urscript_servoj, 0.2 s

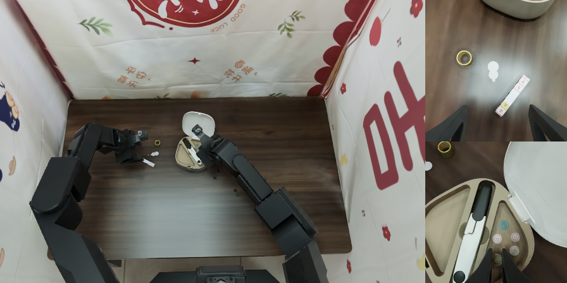R joints -41 5 42 -68 -31 8 63, 550 38 61, 40 41 -82, 71 -71 -1, 9. L joints 69 -34 -84 40 37 -67 -11, 547 260 58, 9 -50 -86, -98 -18 0, 59. Camera 56 24 1254, 40 -2 -91, -2 -100 1
servoj([-0.7112, 0.0786, 0.7394, -1.1897, -0.5375, 0.1312, 1.1018]) # right
rq_move(231) # right
servoj([1.2029, -0.5938, -1.4716, 0.6940, 0.6541, -1.1621, -0.1937]) # left
rq_move(105) # left

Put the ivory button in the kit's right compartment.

servoj([-0.7171, 0.0798, 0.7390, -1.1945, -0.5371, 0.1359, 1.1029]) # right
rq_move(243) # right
rq_move(103) # left
